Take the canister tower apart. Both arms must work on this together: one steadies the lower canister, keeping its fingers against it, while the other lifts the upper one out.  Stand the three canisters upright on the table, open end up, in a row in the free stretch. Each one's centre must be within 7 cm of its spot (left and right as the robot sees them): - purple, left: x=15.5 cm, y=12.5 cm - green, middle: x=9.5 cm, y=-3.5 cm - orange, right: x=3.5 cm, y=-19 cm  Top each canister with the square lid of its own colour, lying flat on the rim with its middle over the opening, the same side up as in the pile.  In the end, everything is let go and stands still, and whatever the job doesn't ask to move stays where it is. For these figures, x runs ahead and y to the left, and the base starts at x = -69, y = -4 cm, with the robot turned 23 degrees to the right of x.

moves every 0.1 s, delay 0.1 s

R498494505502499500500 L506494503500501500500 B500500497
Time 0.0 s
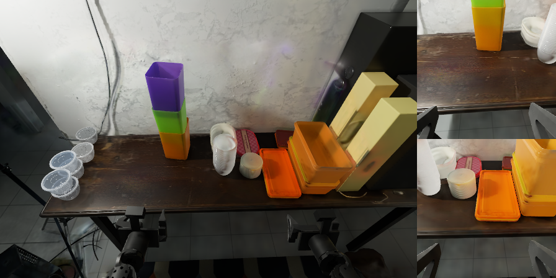C544 R578658327496538592600500504090e576645169 L456652326500534594600502499089e461645167 E500544

R495486511504497500500 L515485507500503500500
R492478518506496500500 L524472512500505500500
R491471523508495500500 L533460517500508500500
R490468525509494501500 L540449522500510500500
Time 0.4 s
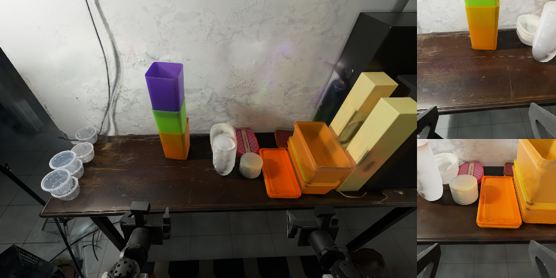C544 R576654331494534594600500506089e577646172 L461649328503538593600502496089e461646171 E500544

R490469523509494501500 L544444525500510500500
R490470523509495500500 L548439527501511500500
R489471523508494500500 L548438527501511500500
R490475519507495501500 L548438526500511500500
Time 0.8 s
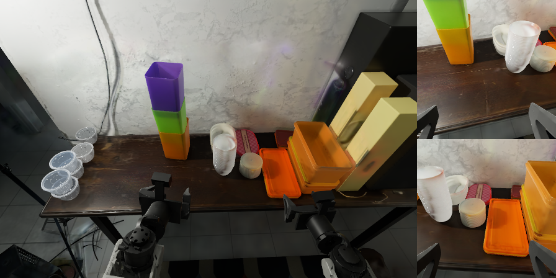C544 R573644339487524596599501513089e579649179 L478631336515541590599502483089e459651188 E500544

R494478516506496500500 L547442525500511501500e396481597
R495486509503498500500 L535452518500509500500e385475586
R497492504 L538451519498510502500e370464612
R498495501 L548443524496513504500e375450640
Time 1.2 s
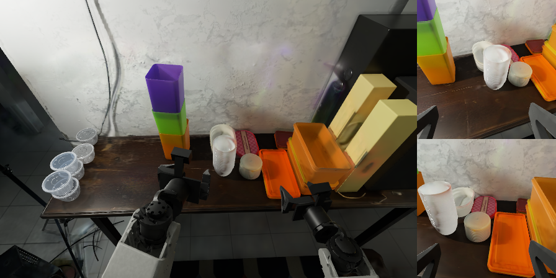C544 R572642346486518597599500514089e578652186 L492619346526538589596499472089e449655211 E500544

R498495501 L561429530495516504500e390436664
R498494501 L570419533494518505500e408422679
R498494501 L570418534492517506500e420411681
R499495501 L572417534492518507500e430401682
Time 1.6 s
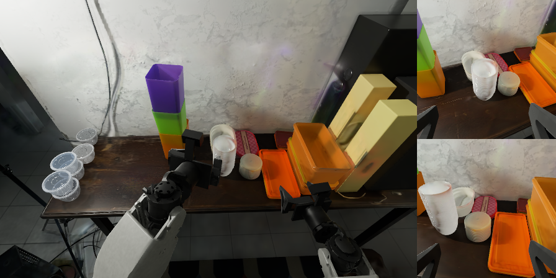C544 R572642346486518597599500514089e578652186 L502609351534536587594497465089e434651230 E500544

R500497501 L566421532492517508500e438399671
R500497500 L561425530492515509500e446398661
R500498500 L551434526492513509500e452404642
L541443522493511509500e458412623
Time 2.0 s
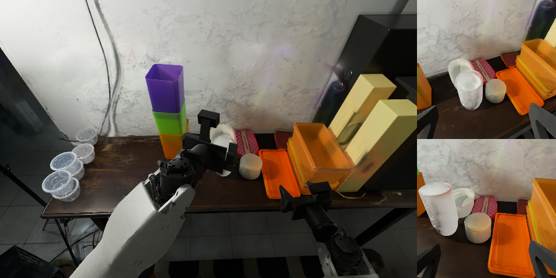C544 R572642346486518597599500515089e578652186 L512599355541537583590496457089e427644249 E500544

L533451519494509509500e463420605
R500498500 L524458516495507509500e469429587
L517465513496505508500e474440570
L511472510497503507500e480451554
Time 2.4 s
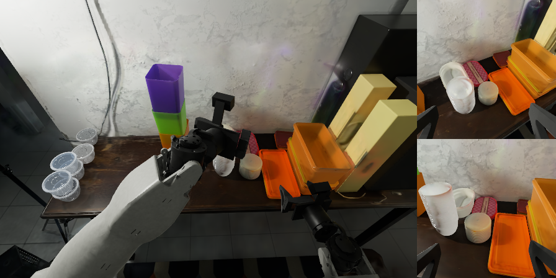C544 R572642346485518597599500515089e578652186 L519592358545542579587497452089e422634266 E500544

L507478508498502505500e485462538
L503483506500501503500e491475524
L500488504
L501497500
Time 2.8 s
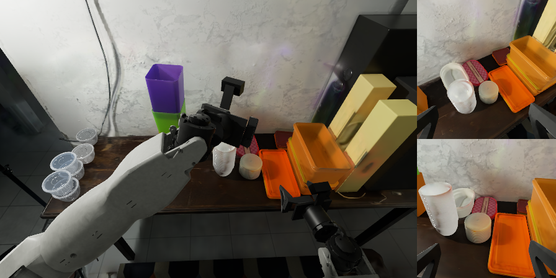C544 R572642346485518597599500515089e578652186 L521586360544545577587500450089e418624278 E500544

L503499498
L503499498
L502499498
L502498498
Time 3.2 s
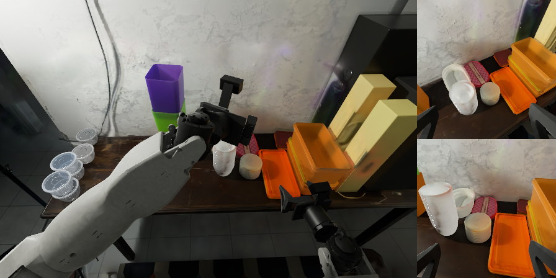C544 R572642346485518597599500515089e578652186 L521586360544545578587501450089e418624278 E500544

L501498499
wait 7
R500498500
hold
hold
B505500506
B509501511
B514501516
L500498500 B517501518
B518501519
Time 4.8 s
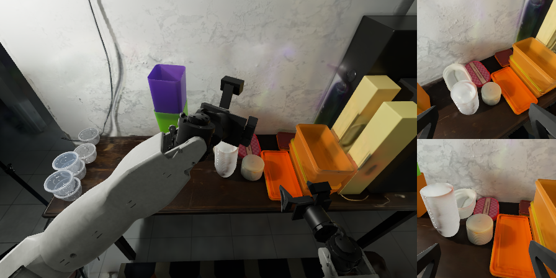C544 R566639343484518597599500517089e576650183 L516584356543545578587500452089e414622272 E500544

B518502519
B518502519
B518502519
B518502519
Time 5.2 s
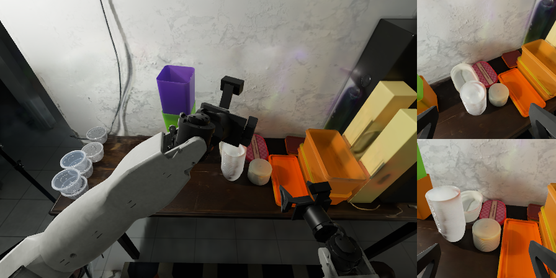C545 R566640342484518597599500516089e575650183 L516585356543545578587500451089e413622272 E500544

B518502519
B518502519
B518503519
B518503519
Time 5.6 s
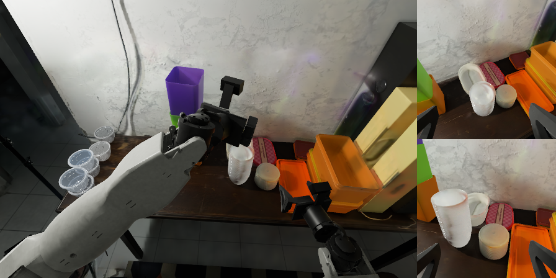C544 R569640342484518597599500516089e578650183 L518585356543545578587500451089e416622272 E500544

B518503519
B518502519
B518502519
B518502519
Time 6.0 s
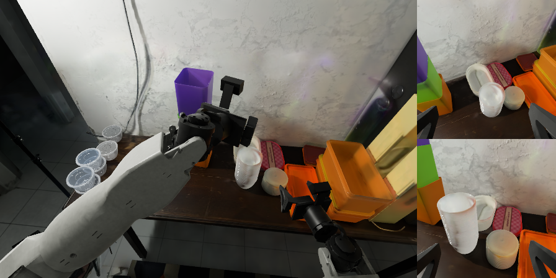C545 R564640339484518597599500516089e573650179 L514585352543545578587500451089e411623269 E500544

B518502519
B518503519
B518503519
B518503519
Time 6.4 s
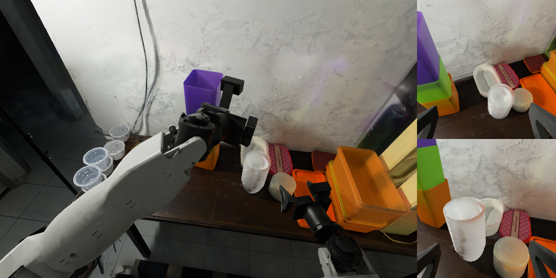C544 R570640344484518597599500516089e578651184 L519585357544545578587500451089e417623274 E500544

B519502519
B519502519
B519502519
B518502519
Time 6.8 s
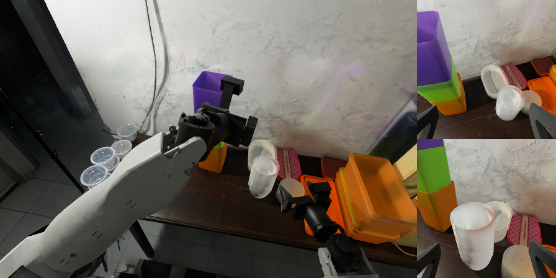C545 R568641343483518597599500517089e578651183 L517586356543545578588500452089e416623271 E500544

B518502519
B518502519
B518502519
B519502519
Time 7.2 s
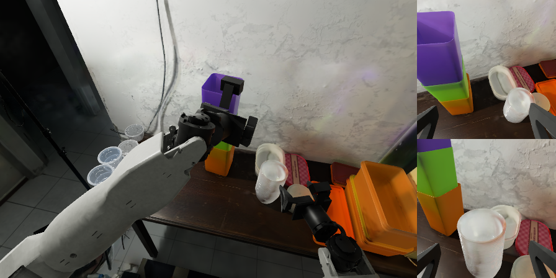C544 R567640342484518597599500516089e575650183 L516585356544545578587500451089e414622272 E500544

B519503519
B519503519
B518503519
B518502519
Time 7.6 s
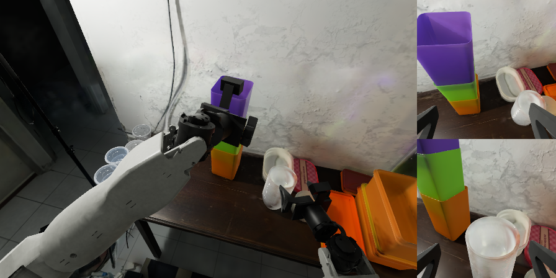C544 R571638349483518597599500517089e582648189 L521583362543545578588500452089e419620277 E500544

B518502519
B518502519
B519502519
B519502518
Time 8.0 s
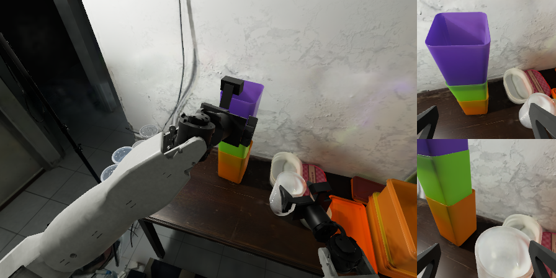C545 R567643344484518597599500516089e576654184 L517588357544545578587500451089e414626274 E500544

B519502519
B519502519
B518502519
B518502519
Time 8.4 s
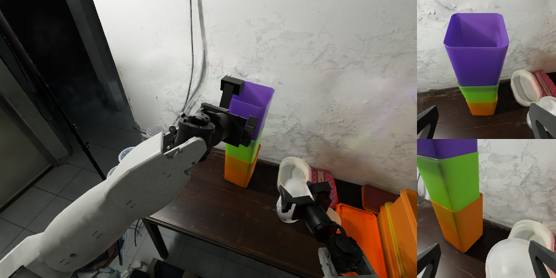C544 R568640342484518597599500517089e578650182 L518585355543545578587500452089e416622271 E500544

B518502519
B519502519
B519502519
B519502519
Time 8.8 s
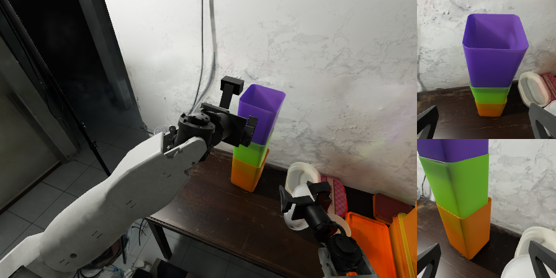C544 R567640342484518597599500516089e576651182 L516585355543545578587500451089e414623271 E500544

B519502519
B519502519
B519502519
B519502519
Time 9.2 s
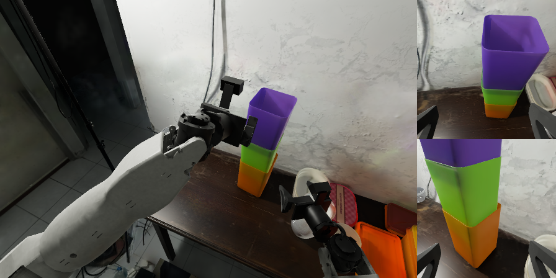C544 R567639342485518597599500516089e575649182 L517584355544545578587500451089e414622272 E500544

B518503519
B518503519
B514502513
B509501507
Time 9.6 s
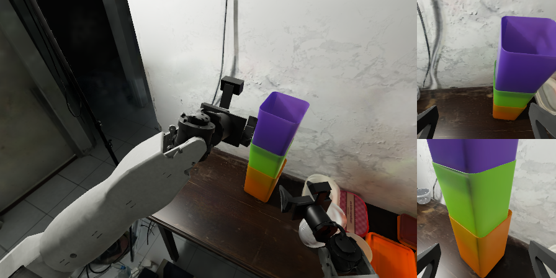C545 R569640343484518597599500517089e579650182 L519585356543545578587500452089e417623272 E500544

B505501503
hold
hold
hold
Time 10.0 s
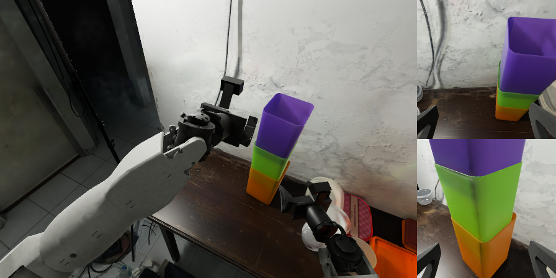C544 R573643340484518597599500516089e581654181 L523588353544545578587500451089e420625271 E500544

R497500509 L506498506499501501495
R494501518500499500500 L512498512498501501495
R491501530500499500488 L523497523496502503483e511476531
R491501536500499500488 L531496530495503504486e514468540
R491501536500499500486 L539493541494503505475e522457551
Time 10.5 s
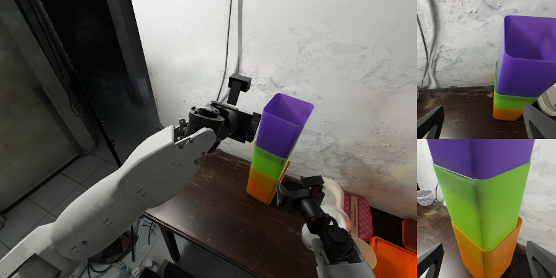C544 R571645347483518597598501517080e581655187 L529590357545550574586500448074e424622276 E500544

R493501533501499499493 L544489552494503506483e531451556
R494501527501500500488 L546487550495503505478e533449553
R495501522500500500492 L545488548495503505488e533448549
R497499513500500500481 L539491538495503504488e527452540
